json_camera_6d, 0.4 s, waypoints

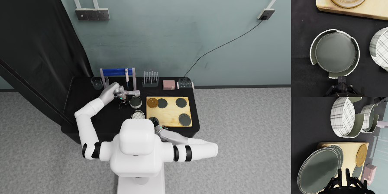R 71 204 1333, -22 -29 93, -16 -93 -33, 9. L -156 58 1439, 25 43 87, 18 86 -48, 0. Camera 1329, 2 -49 -87
{"right": {"position": [0.071, 0.204, 1.333], "rotation": [-0.962, 0.224, -0.156, -0.163, -0.930, -0.329], "gripper": 0.009}, "left": {"position": [-0.156, 0.058, 1.439], "rotation": [0.952, -0.275, -0.137, 0.180, 0.860, -0.477], "gripper": 0.000}}

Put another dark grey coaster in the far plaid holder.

{"right": {"position": [0.094, 0.285, 1.292], "rotation": [-0.945, 0.272, -0.180, -0.123, -0.809, -0.574], "gripper": 0.021}, "left": {"position": [-0.156, 0.058, 1.439], "rotation": [0.952, -0.275, -0.137, 0.180, 0.860, -0.477], "gripper": 0.000}}
